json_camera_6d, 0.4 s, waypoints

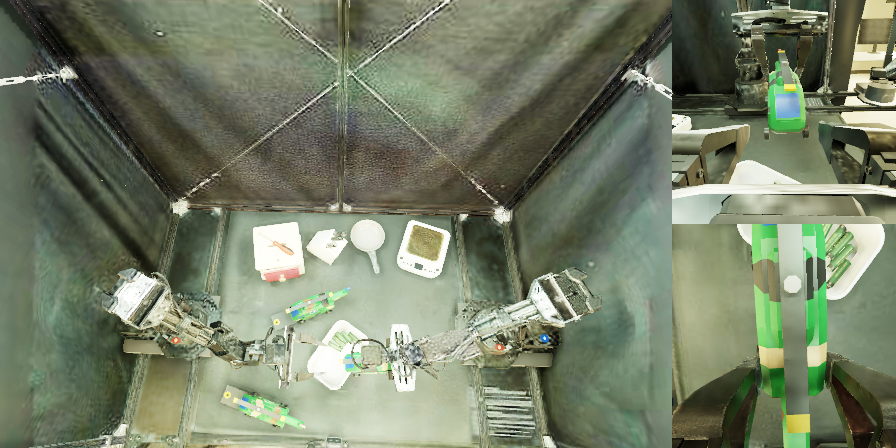R 135 356 982, -30 42 86, -2 -90 43, 44. L -34 353 991, 99 9 6, -5 90 -42, 62. Camera 1244, 0 -43 -90
{"right": {"position": [0.135, 0.356, 0.982], "rotation": [-0.953, -0.111, -0.281, -0.022, -0.902, 0.432], "gripper": 0.044}, "left": {"position": [-0.034, 0.353, 0.991], "rotation": [0.095, -0.416, -0.904, -0.054, 0.905, -0.422], "gripper": 0.062}}

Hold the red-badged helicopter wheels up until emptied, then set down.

{"right": {"position": [0.114, 0.351, 0.973], "rotation": [-0.945, -0.163, -0.282, 0.029, -0.905, 0.425], "gripper": 0.000}, "left": {"position": [-0.034, 0.353, 0.991], "rotation": [0.095, -0.415, -0.905, -0.054, 0.905, -0.421], "gripper": 0.063}}
